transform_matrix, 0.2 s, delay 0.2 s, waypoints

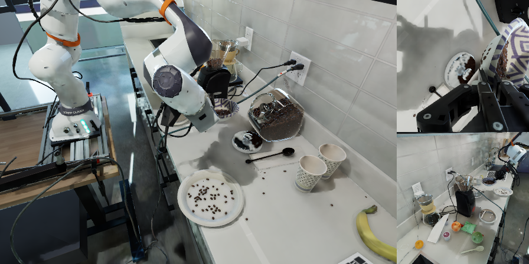R 466 -403 208, 54 42 -73, 46 58 68, 11. Camera 176 -988 686, 29 71 -64, 93 -38 0
matrix: -0.705 0.457 0.542 0.466 0.699 0.576 0.424 -0.403 -0.118 0.678 -0.725 0.208; gripper: 0.011

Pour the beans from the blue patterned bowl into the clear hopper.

matrix: -0.695 0.492 0.524 0.495 0.670 0.707 0.225 -0.357 -0.260 0.508 -0.821 0.321
